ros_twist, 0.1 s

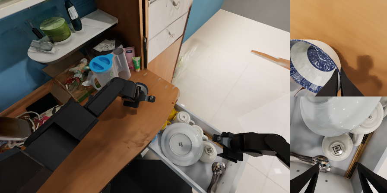R 321 -320 -18, 7 24 -97, 96 -29 -1, 69. L 541 91 52, 27 -7 -96, -94 18 -28, 3. Base. Camera 218 26 646, 50 2 -86, 1 -100 -2

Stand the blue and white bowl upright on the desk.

right_twist: {linear: {x: -0.009, y: -0.004, z: -0.016}, angular: {x: -0.02, y: 0.03, z: -0.05}}
right_gripper: {position: 0.070}
left_twist: {linear: {x: 0.017, y: 0.009, z: -0.008}, angular: {x: 0.05, y: -0.01, z: 0.03}}
left_gripper: {position: 0.000}
cmd_vel: {linear: {x: 0.000, y: 0.000}, angular: {z: 0.00}}
